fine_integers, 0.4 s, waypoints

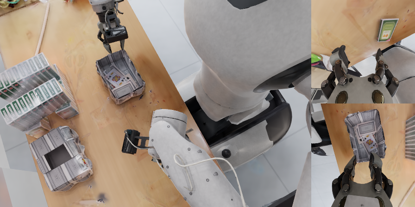R 236 -303 122, 10 53 -84, 98 -19 -1, 39. L 250 96 111, -4 -6 -100, -61 -79 7, 81. Camera 336 195 852, -16 -31 -94, -88 47 0
23629,-30264,12189,-20954,-17253,-6034,3941,24986,9571,11098,29102,-9942,-297,8121

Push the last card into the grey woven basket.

done
